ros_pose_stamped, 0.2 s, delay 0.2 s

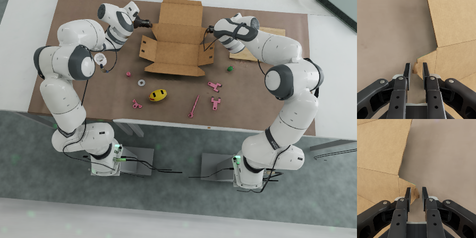R 717 -134 56, 42 52 -74, 24 -85 -46, 22. L 719 229 58, 41 -51 -75, -26 -86 45, 22. Camera -141 -8 1182, 26 1 -97, 8 -100 1
right_pose: {position: {x: 0.7166, y: -0.1344, z: 0.0559}, orientation: {x: -0.931, y: -0.062, z: -0.244, w: 0.265}}
right_gripper: {position: 0.0223}
left_pose: {position: {x: 0.7192, y: 0.2286, z: 0.0581}, orientation: {x: 0.934, y: -0.072, z: 0.238, w: 0.257}}
left_gripper: {position: 0.0217}

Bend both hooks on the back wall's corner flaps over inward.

right_pose: {position: {x: 0.7151, y: -0.1343, z: 0.0568}, orientation: {x: -0.931, y: -0.063, z: -0.243, w: 0.266}}
right_gripper: {position: 0.0221}
left_pose: {position: {x: 0.7192, y: 0.2288, z: 0.0581}, orientation: {x: 0.934, y: -0.072, z: 0.238, w: 0.257}}
left_gripper: {position: 0.0221}
